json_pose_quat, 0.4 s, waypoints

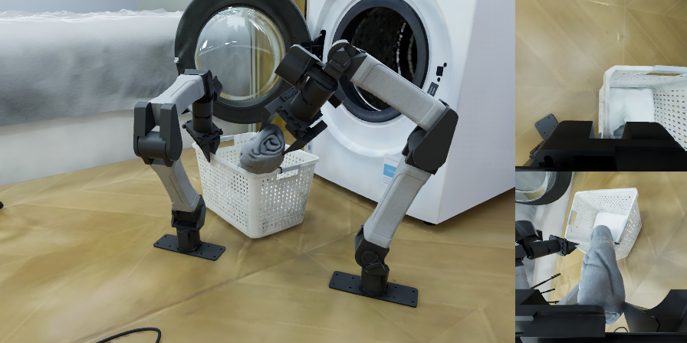R 1 5 339, 41 56 -72, -8 -76 -64, 69. L 178 267 203, 33 23 -91, 83 -53 17, 9. Camera -857 -304 629, 86 35 -37, 37 -93 -1
{"right": {"position": [0.001, 0.005, 0.339], "rotation": [0.328, -0.921, 0.109, -0.182], "gripper": 0.069}, "left": {"position": [0.178, 0.267, 0.203], "rotation": [0.020, -0.849, -0.486, -0.206], "gripper": 0.009}}

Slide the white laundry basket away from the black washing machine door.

{"right": {"position": [-0.030, 0.000, 0.360], "rotation": [0.383, -0.911, 0.114, -0.106], "gripper": 0.029}, "left": {"position": [0.169, 0.273, 0.201], "rotation": [0.025, -0.830, -0.511, -0.221], "gripper": 0.000}}
